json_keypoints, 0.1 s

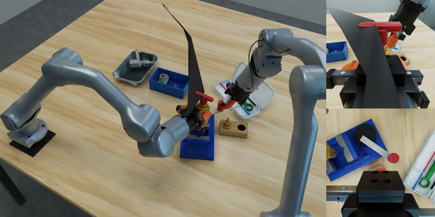R 343 -154 110, 4 34 -94, 99 -11 0, 0. L 238 -104 167, 93 -16 -34, -17 -99 1, 40. Camera -380 -279 863, 61 30 -74, 45 -89 0
{"right": {"points": [338.9, -194.3, 223.1, 333.2, -152.5, 110.4, 353.1, -154.7, 110.3]}, "left": {"points": [127.0, -84.4, 207.5, 233.0, -133.7, 167.1, 243.4, -74.2, 166.8]}}

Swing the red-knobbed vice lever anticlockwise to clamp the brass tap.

{"right": {"points": [339.2, -194.2, 215.3, 333.7, -152.2, 102.6, 353.6, -154.4, 102.6]}, "left": {"points": [122.0, -84.7, 184.6, 232.3, -113.3, 145.6, 235.7, -93.6, 146.0]}}
